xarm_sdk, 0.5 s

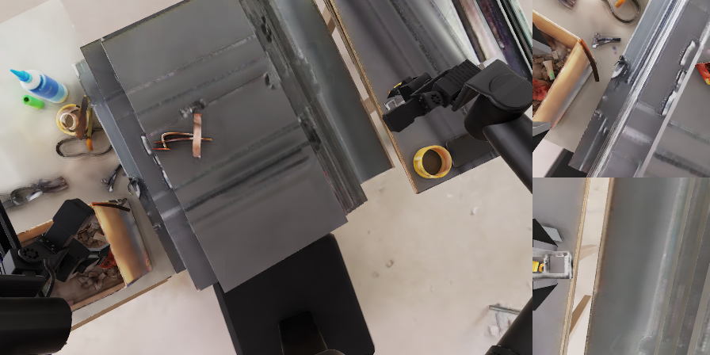R 490 -437 195, 14 13 -98, 95 26 17, 25. L 422 326 325, 11 -17 -98, -84 -55 0, 63. Camera 399 -27 1133, 2 -4 -100, -34 -94 3
right.set_servo_cartesian([490.4, -436.9, 195.4, 170.2, -5.0, 106.3])
right.set_gripper_position(203)
left.set_servo_cartesian([422.2, 326.4, 325.1, 179.9, -11.9, -56.6])
left.set_gripper_position(503)

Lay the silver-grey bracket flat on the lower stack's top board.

right.set_servo_cartesian([411.9, -574.1, 113.1, 173.8, -0.7, 94.6])
right.set_gripper_position(80)
left.set_servo_cartesian([422.2, 326.3, 325.1, 179.9, -11.9, -56.6])
left.set_gripper_position(508)
